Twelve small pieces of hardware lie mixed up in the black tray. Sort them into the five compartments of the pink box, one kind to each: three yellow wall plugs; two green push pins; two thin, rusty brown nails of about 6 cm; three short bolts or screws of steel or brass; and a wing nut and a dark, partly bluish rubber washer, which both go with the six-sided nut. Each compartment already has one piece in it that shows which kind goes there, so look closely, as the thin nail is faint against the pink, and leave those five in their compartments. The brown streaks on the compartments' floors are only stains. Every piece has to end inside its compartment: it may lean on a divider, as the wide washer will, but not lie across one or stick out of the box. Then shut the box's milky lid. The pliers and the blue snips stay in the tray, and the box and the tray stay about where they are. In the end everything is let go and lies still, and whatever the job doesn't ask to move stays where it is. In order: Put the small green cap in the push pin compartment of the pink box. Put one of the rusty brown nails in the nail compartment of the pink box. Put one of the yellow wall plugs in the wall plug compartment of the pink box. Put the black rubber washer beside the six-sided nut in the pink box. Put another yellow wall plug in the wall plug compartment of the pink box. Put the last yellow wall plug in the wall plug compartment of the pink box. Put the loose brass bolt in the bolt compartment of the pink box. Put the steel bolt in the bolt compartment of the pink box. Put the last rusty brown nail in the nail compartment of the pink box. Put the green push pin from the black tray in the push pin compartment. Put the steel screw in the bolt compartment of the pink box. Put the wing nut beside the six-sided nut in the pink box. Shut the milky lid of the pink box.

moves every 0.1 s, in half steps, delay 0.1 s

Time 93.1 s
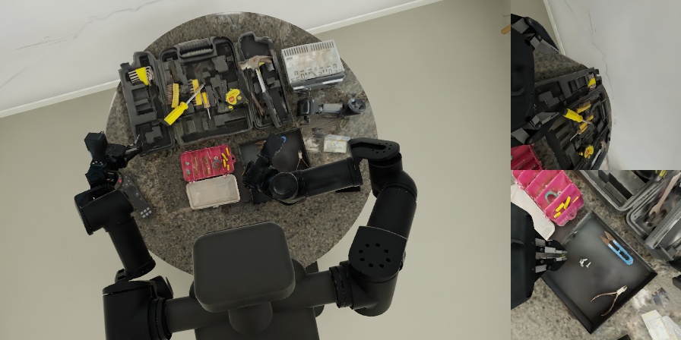C586 R502804263501600499587498450008e581722258 L400784300510559580599499488107e430748182

R444454505
R476482505e482492513
Re495492509
R499498501
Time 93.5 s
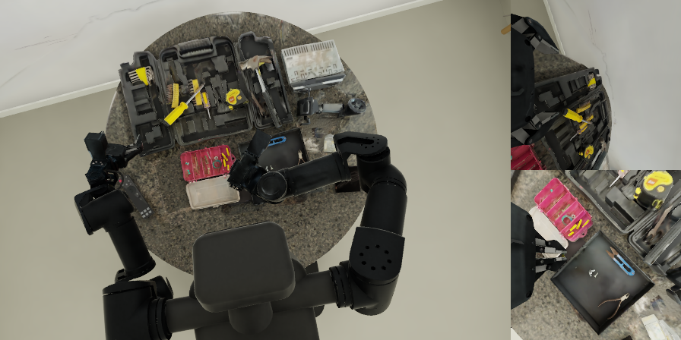C586 R493797264500600499587500451008e574722261 L400784300510559580599499488107e430748182

R497496500
R497498500
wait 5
R476500505502490504492
R451502511502480510492
R434500520502474513492
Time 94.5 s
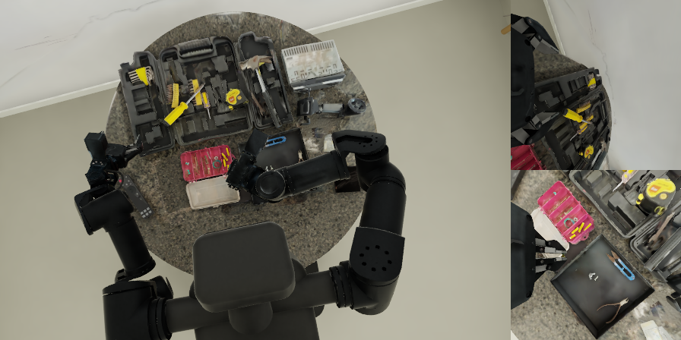C586 R490796264498600500590502455008e572721263 L400784300510559580599499488107e430748182

R431500526503472514492e463482525
R457498520503484508492e472482521
R460498520504482507492
R441502519503474511492
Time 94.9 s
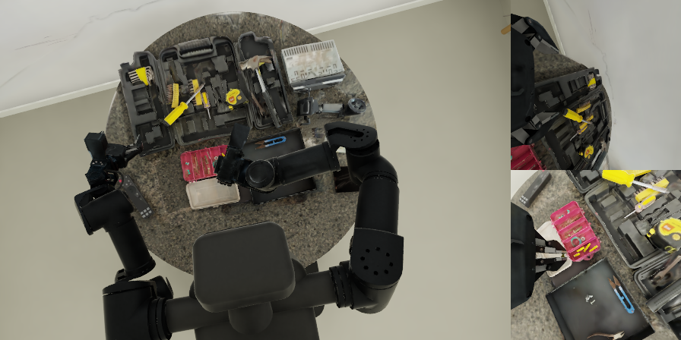C586 R478797267489599500595510471008e566718266 L400784300510559580599499488107e430748182

R458500518502484507492
R458498518502484507492
R441500519503474511492
R455500518503482508492
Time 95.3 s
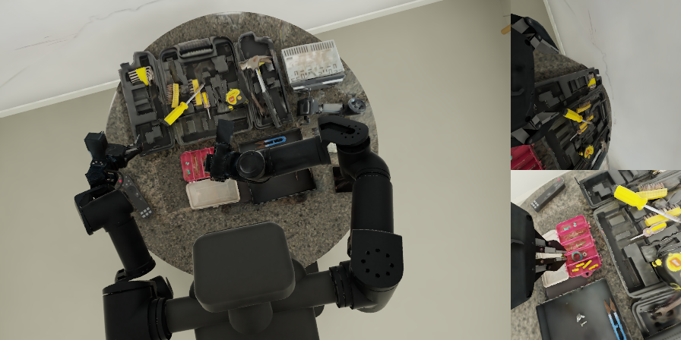C586 R468797270482598498598517487008e560716269 L400784300510559580599499488107e430748182

R455502518503484508492
R441504519503476511492
R458502515503482508492e466502498
R462504517502484507492e467504494
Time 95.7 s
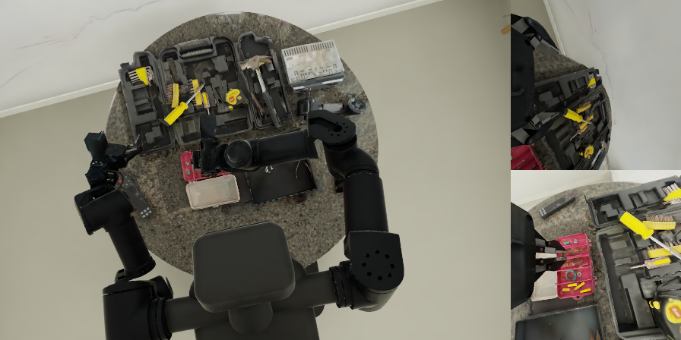C586 R458797273475597497597525502008e552715270 L400784300510559580599499488107e430748182

R456512511500482508492
R454508514503484508492
R466514512502490504492
R476520511
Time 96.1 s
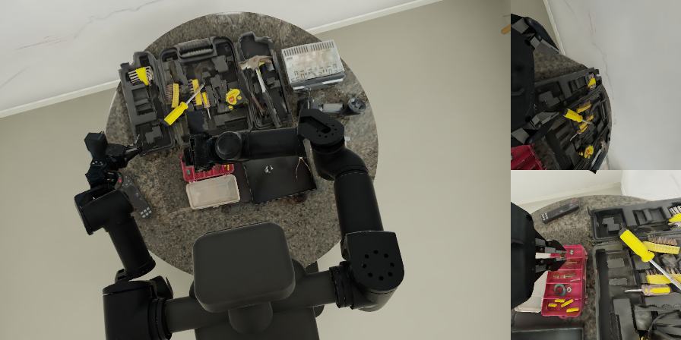C586 R449799275470595495594530513008e545715269 L400784300510559580599499488107e430748182

R483520506
R486516503500498500492
R490516502
R492514503e487514488
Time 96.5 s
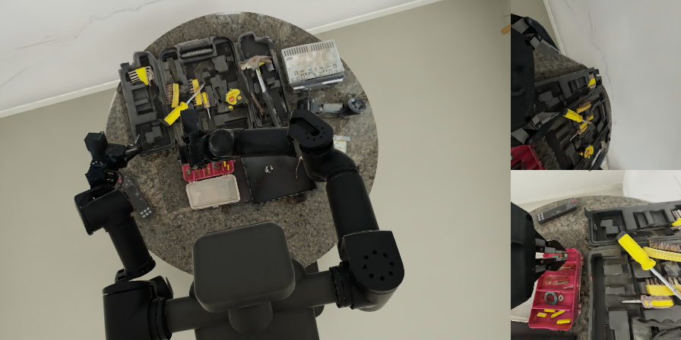C586 R446802277470595494594531515008e539715268 L400784300510559580599499488107e430748182

R492514500e488516486
R490514496
R490512499500498500492
R494506500
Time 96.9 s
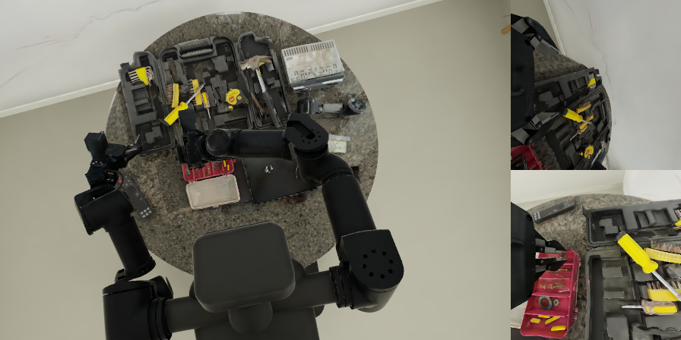C586 R444804277470595494594531515008e536716266 L400784300510559580599499488107e430748182

hold
hold
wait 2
R501500501500500500514
R501500501500500500507
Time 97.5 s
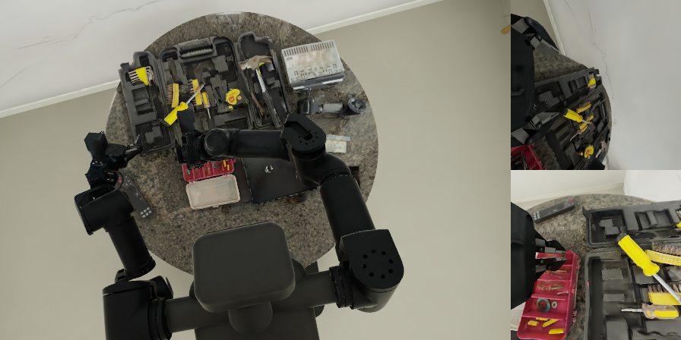C586 R443805277470595494594531516009e535716266 L400784300510559580599499488107e430748182

hold
hold
R518484501
R535468498500498500500
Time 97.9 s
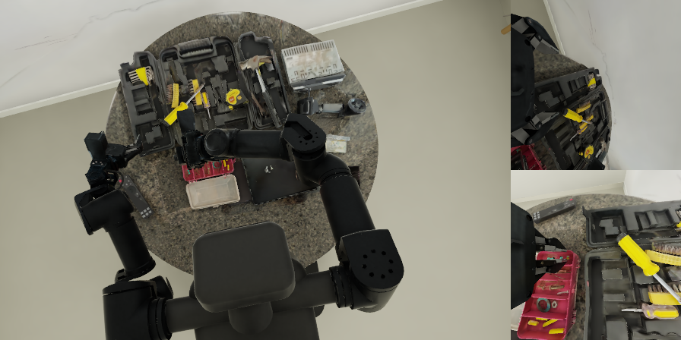C586 R444804277470595494594530516015e536716266 L400784300510559580599499488107e430748182

R547470500503482500500
R550478500506470497500
R554486504507466496500e532486516
R554490501508464497500e530488512
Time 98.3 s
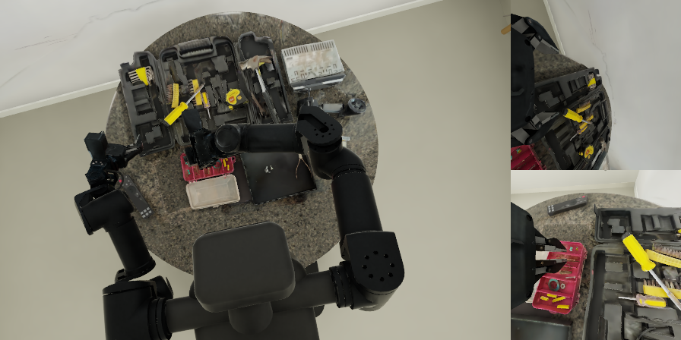C586 R453799276473596492591528532015e544713270 L400784300510559580599499488107e430748182

R554494498506466497510
R552494497506466497510
R554494501507466496507
R555496500507464496500
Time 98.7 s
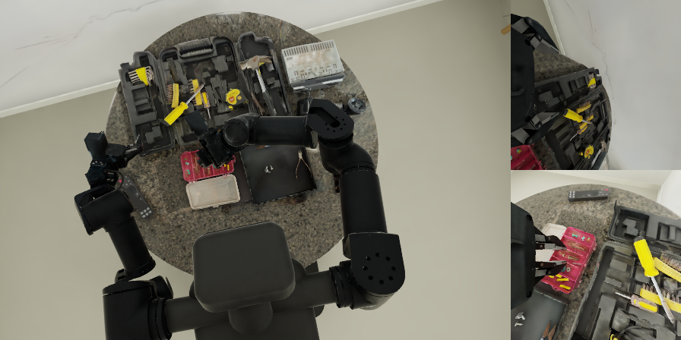C586 R464799276477597490580525555024e549709273 L400784300510559580599499488107e430748182

R555498500507464496500
R555498500507466496500e523488508
R554498498507466496500e523490505
R549500494506466497500
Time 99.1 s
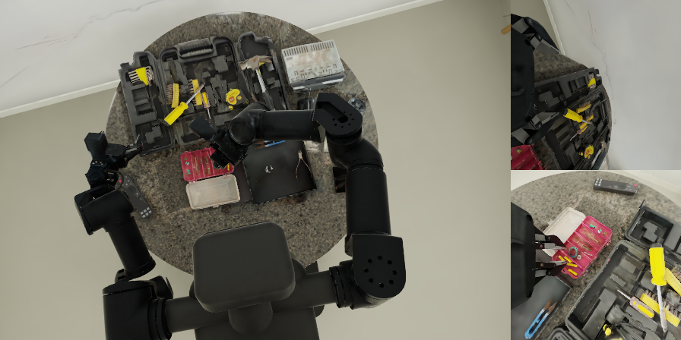C586 R476799275483598490563518575024e553705275 L400784300510559580599499488107e430748182

R551500496506464497500
R554502498506464497500
R554502498507466496500
R556504495507466496500
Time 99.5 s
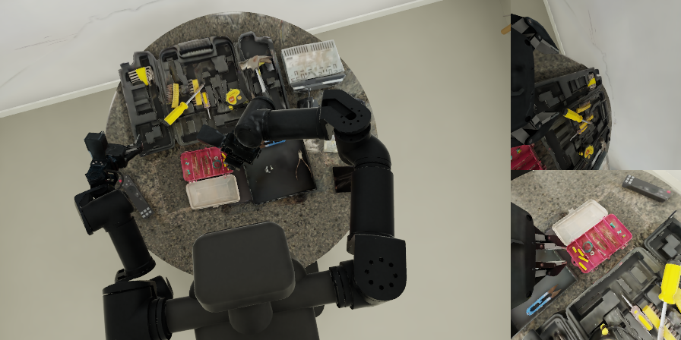C586 R487799275488599491542514590024e557702277 L400784300510559580599499488107e430748182

R555504494506464497500
R555504494507464496500
R554506496507464496500e528494499
R554508493504464496500e530494498
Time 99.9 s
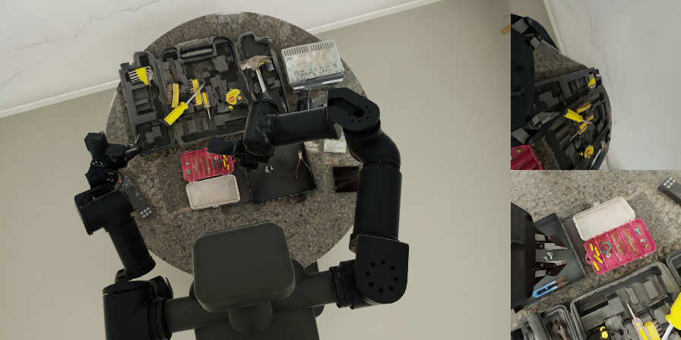C586 R498800275493600494518507598024e562698278 L400784300510559580599499488107e430748182

R552510488504466496500
R555510491506464497500
R552510494506466497500
R547510494504472496500
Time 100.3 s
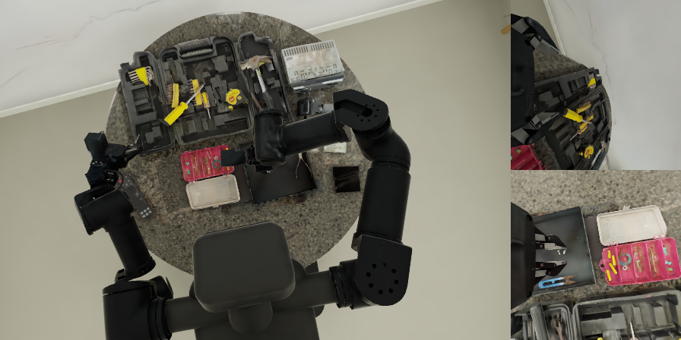C586 R508803274497600497492503600024e567696278 L400784300510559580599499488107e430748182

R534508493503478497500
R528506496503486497500
R523506496501490499500
R517506497500492500500
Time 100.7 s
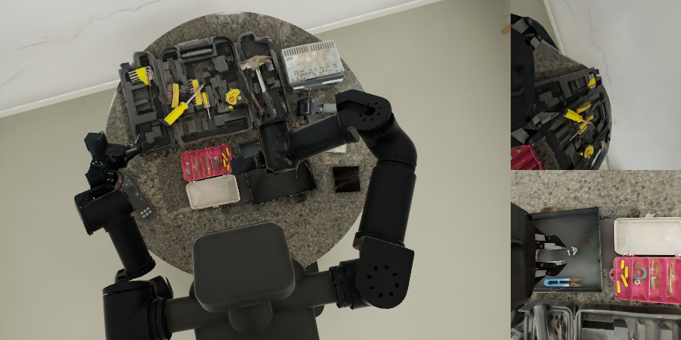C586 R515804274499600499478501598024e569693278 L400784300510559580599499488107e430748182

R517506497500492500500
R514504497501492499500
R515504495501494499500
R514504497500494500500e511502497
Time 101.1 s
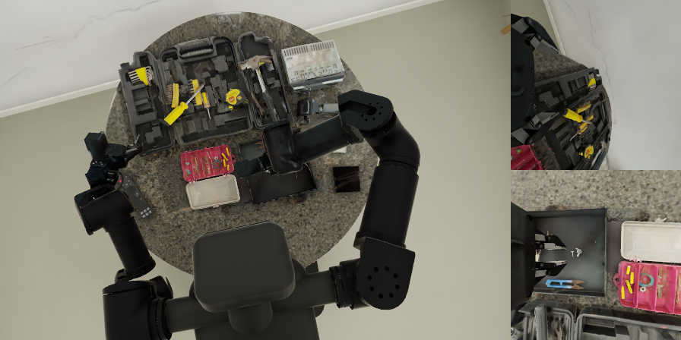C586 R518806273500600500473500596024e571692278 L400784300510559580599499488107e430748182

R511504497
R505502494
R501502493
R500502494
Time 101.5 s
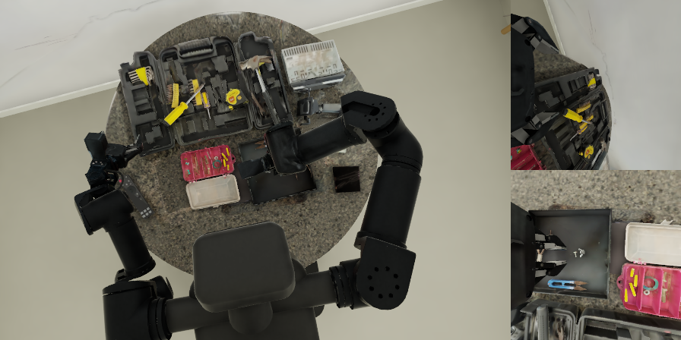C586 R520806274500600500471500596024e572692278 L400784300510559580599499488107e430748182

R498502496
R498502496
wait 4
R493514496501498499500
R486528495
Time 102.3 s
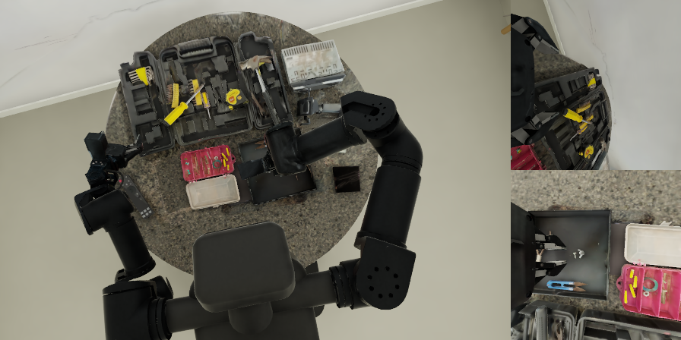C586 R520807273500600500471500596024e572693278 L400784300510559580599499488107e430748182

R489540495
R496546499
R501538499
R501528496
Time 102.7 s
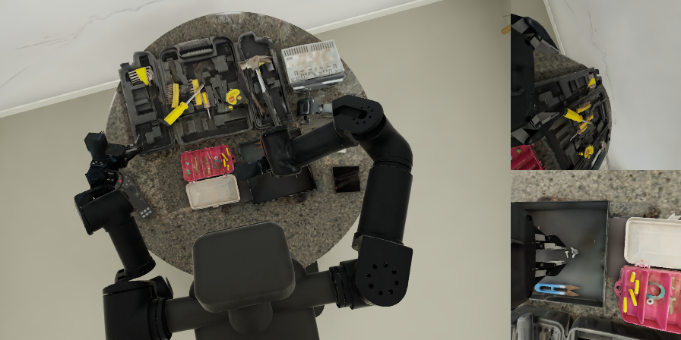C586 R518814273500600500470500595024e568697277 L400784300510559580599499488107e430748182

R500516497
R501510499
R500504500500500500475
R499502501500500500475
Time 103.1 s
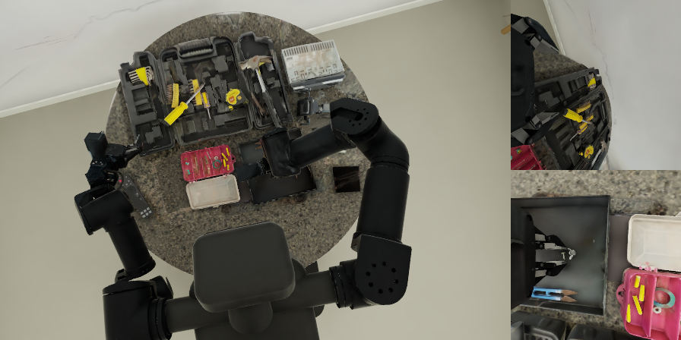C586 R518817272501600500470500595016e567699277 L400784300510559580599499488107e430748182

R499500501501500501484
R499500501501500501484
R499482501500500500484
R499466501
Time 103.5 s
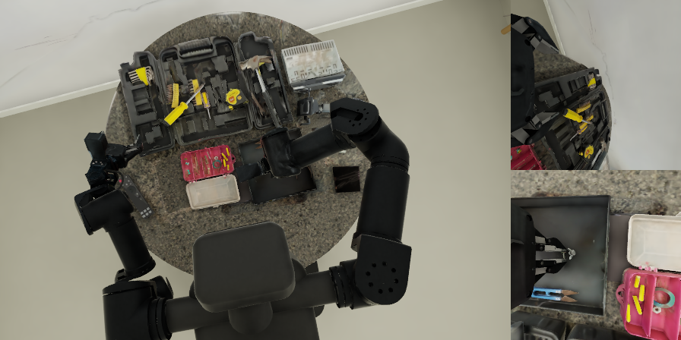C586 R518817272501600500470500595016e568699277 L400784300510559580599499488107e430748182

R493438504
R489422506501504501490e527472503
R480412509503508503490e526474502
R477412504502508504490
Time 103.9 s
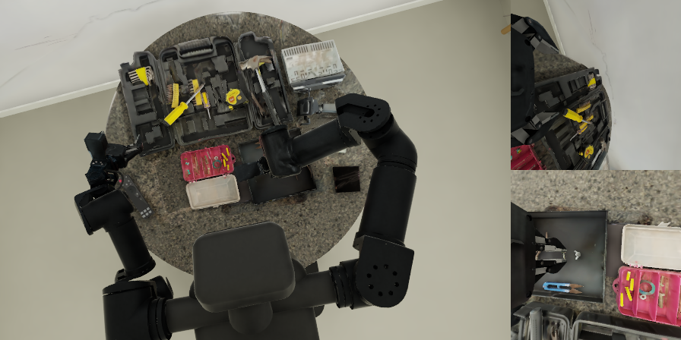C586 R518805271502600499472501596016e571694278 L400784300510559580599499488107e430748182

R482446508
R492480512
R502498504
hold
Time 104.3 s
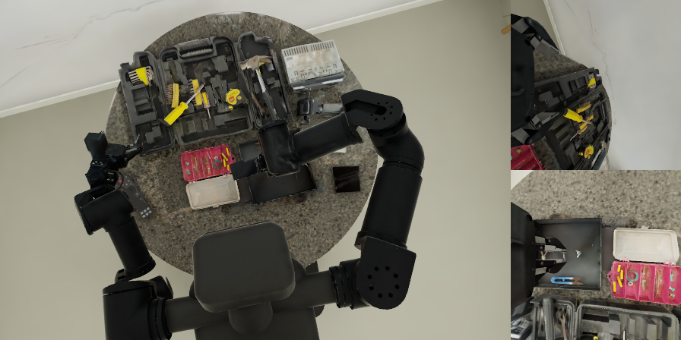C586 R515796272500600500474500597016e572692278 L400784300510559580599499488107e430748182

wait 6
R475500501499506501490
R452500501497512503490
R428502501497516506490
R424504500497516506490
R432504496497514506490
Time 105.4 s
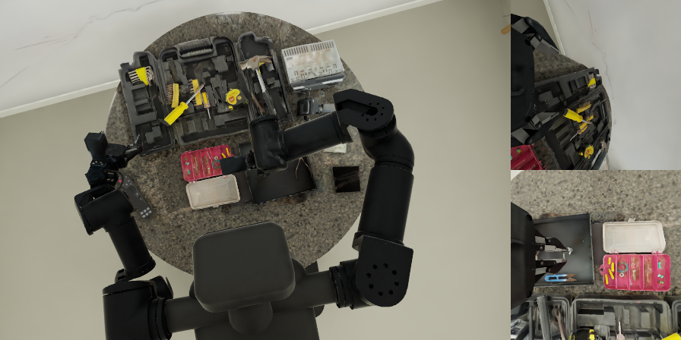C586 R506796273498600499483500598016e567695278 L400784300510559580599499488107e430748182

R433504498497514506490
R428504498496516507490
R432502496496514507490
R433504495497514506490
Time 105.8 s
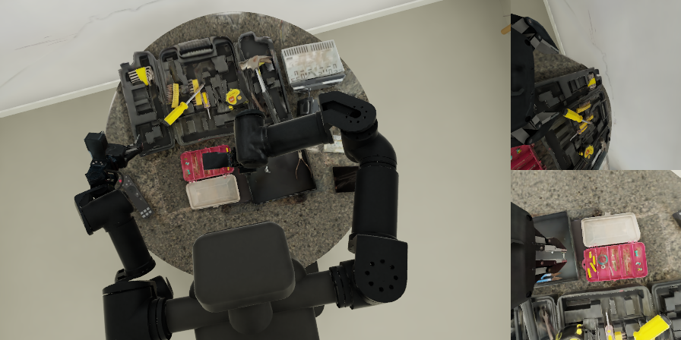C586 R492796273493600498493501600016e558700277 L400784300510559580599499488107e430748182

R428506498497516506490
R432506496496514507490
R432508496496514507490
R435510496497514506490
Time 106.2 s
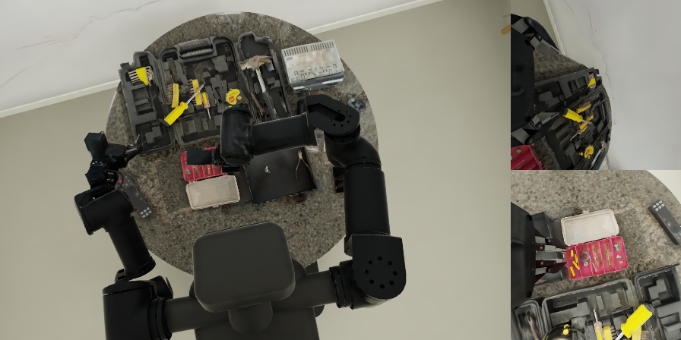C586 R480797273489599498503502600016e549704276 L400784300510559580599499488107e430748182

R439510495497512506490
R459508494497508506490
R472514495
R477520498
